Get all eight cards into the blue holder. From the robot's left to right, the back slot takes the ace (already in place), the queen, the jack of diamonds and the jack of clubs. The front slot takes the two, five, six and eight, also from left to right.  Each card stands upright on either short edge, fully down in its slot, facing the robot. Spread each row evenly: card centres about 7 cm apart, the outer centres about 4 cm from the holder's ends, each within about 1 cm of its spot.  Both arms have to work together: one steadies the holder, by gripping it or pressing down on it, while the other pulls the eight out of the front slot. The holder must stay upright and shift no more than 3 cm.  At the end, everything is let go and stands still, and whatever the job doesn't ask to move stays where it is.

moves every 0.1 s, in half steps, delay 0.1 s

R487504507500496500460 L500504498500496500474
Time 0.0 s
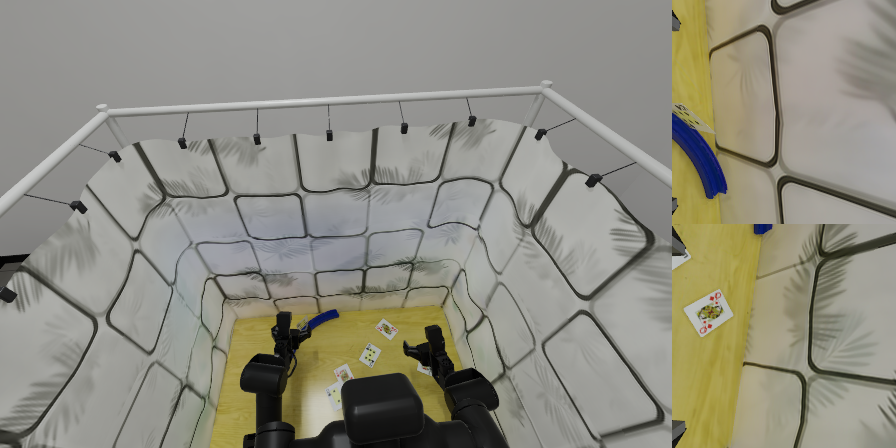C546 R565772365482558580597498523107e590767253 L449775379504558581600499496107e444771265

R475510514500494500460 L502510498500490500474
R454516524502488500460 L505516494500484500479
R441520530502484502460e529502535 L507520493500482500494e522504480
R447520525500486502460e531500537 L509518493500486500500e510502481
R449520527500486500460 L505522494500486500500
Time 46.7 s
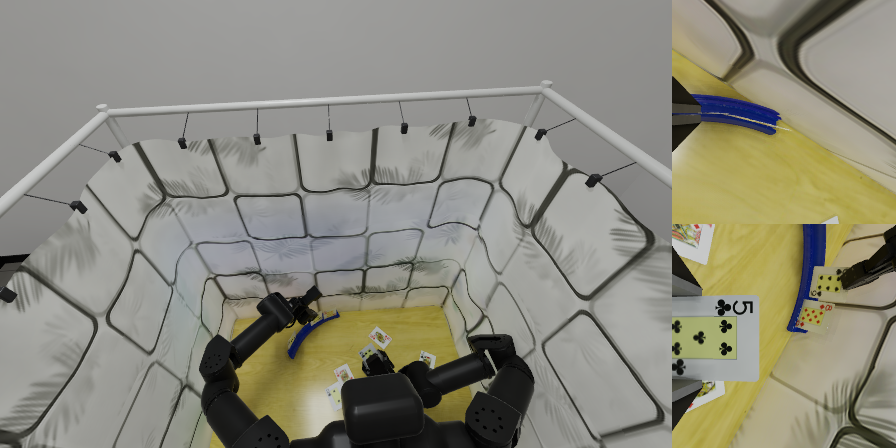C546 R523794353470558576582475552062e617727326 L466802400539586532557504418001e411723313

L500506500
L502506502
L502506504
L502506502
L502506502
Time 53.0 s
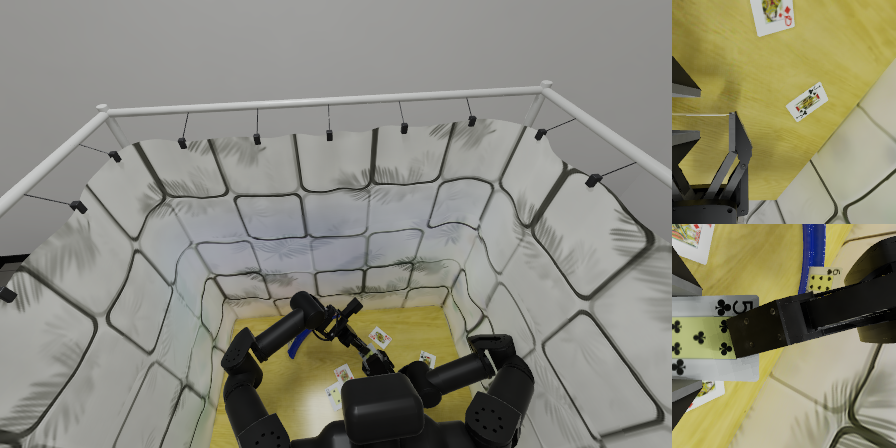C546 R523794353470557576582475552062e617727326 L518784357569568475529442424026e424729321

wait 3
L502500498
L502500498500502500474
L502500498500502500474
L500498500500500500483
hold
hold
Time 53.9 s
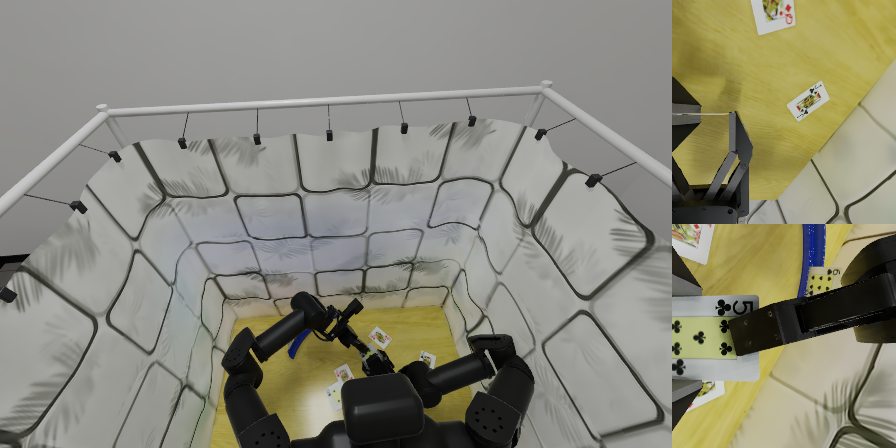C546 R523794353470557576582475552062e617727326 L519785356569568475529442424001e425729321

hold
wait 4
R500500500498500500514
R500500500498500500513
R500498502500500500510
L500504500
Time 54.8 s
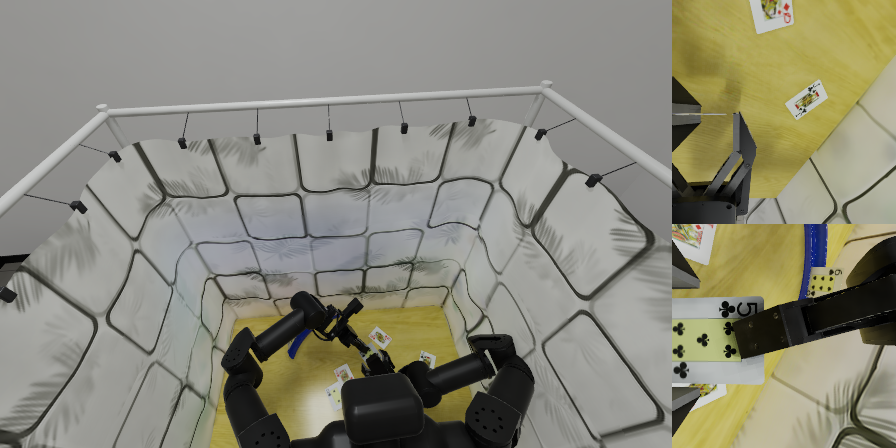C546 R524795353470558576582475552074e618727326 L519784356569568475529442424001e424729321

L500504500
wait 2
R501494490 L491504509
R504490482498500500500 L482504518502498502499
R495498471490502499500 L461504530505494509499
R487506467484504496500 L442506537509490515499
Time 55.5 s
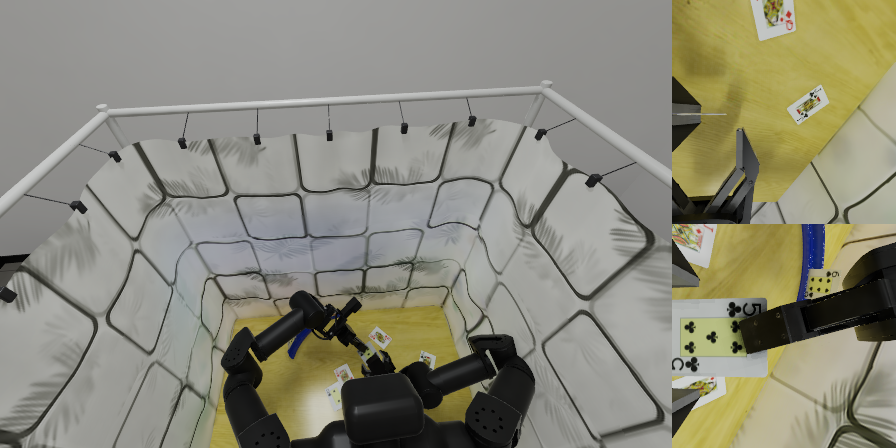C546 R524793351471559575582475552075e618727326 L516785358568569476530443424001e424728321

R481504472486500497500 L447506531509492515499
R476510476484500496500e482520502 L447506527509490515499
R474518477480504494500e473526505 L439508528510488517499
R470520477480504496500 L435508528510488517499
R468522477480504496500 L437506528510488519499
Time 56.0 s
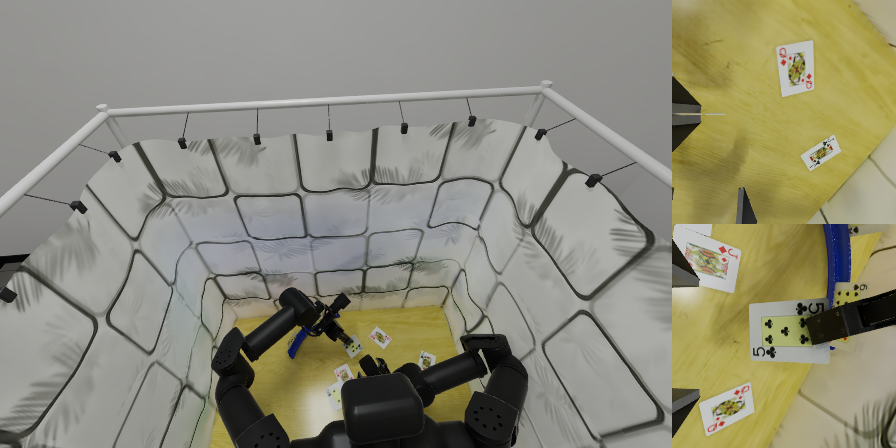C546 R518796344476572565583481553075e612731328 L500788367558580489547456423001e418725319

R468526475476504494500 L435508530510488521499
R468522479478504494500 L441506526508490517499
R470520481480504494500 L439506526510488517499
R468524477478504494500 L433508530512488519499
R470524479478504494500 L441508524508488517499
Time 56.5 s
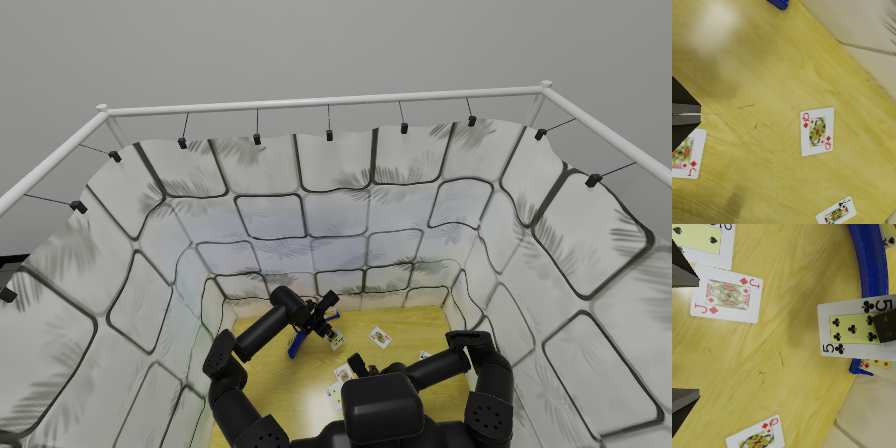C546 R511802338483585550584486553075e602734332 L484790374544590502561472426001e414722316

R470522481480504494500 L439508524508488517499e484480494
R470524479478504494500 L435508528510488519499e484478494
R468524477478504494500 L431510529510488519499
R468524479478504494500 L435510526510488519499
R466524477478504494500e450496517 L431512527510486521499
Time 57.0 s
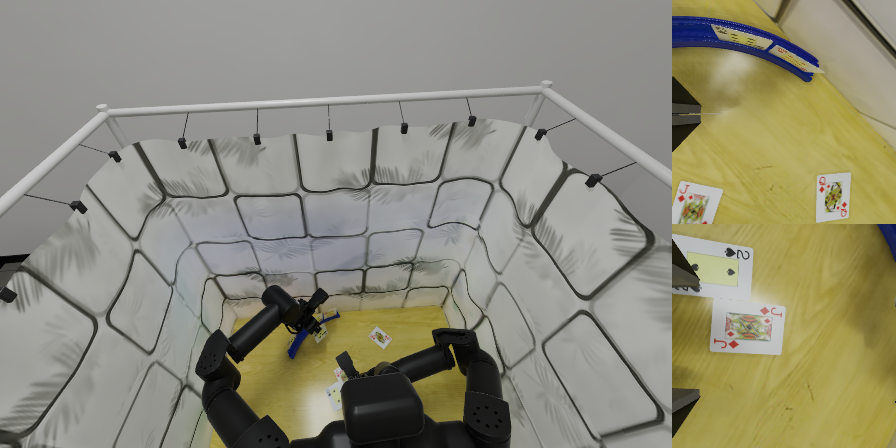C546 R504808333489594533585492552075e592736334 L468793381528595515571490431001e411719315

R470522479478504494500e452490519 L437512526508488517499
R470522481480504494500 L446518523507492513499
R472524481478504494500 L454524522505492511499e496490500
R472522481480504494500 L464524517503494508499e498488502
R475518486484504494500e459492510 L475518512502498504499
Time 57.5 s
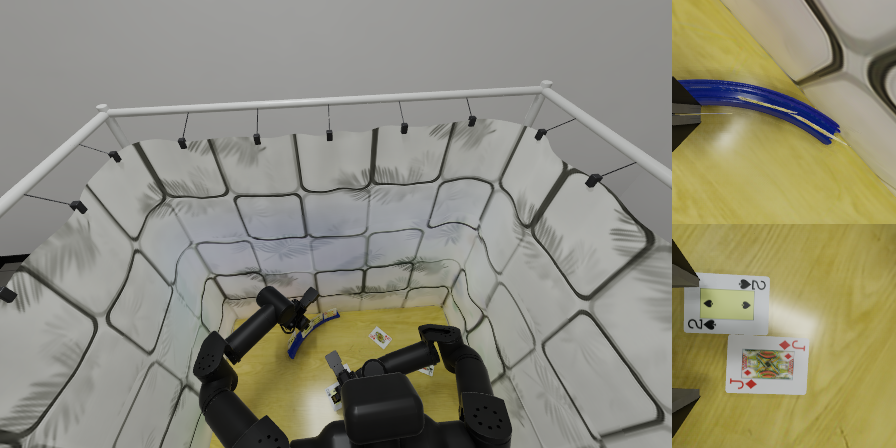C546 R498813327495599516586497550075e582736337 L457797386516596522577502436001e410719314

R477516484486504497500e463488510 L487516507
R483512490490502495500 L494514503
R489512493490502495500 L496512502
R489510493492500497500 L498512500
R490508495494502499500 L500510500
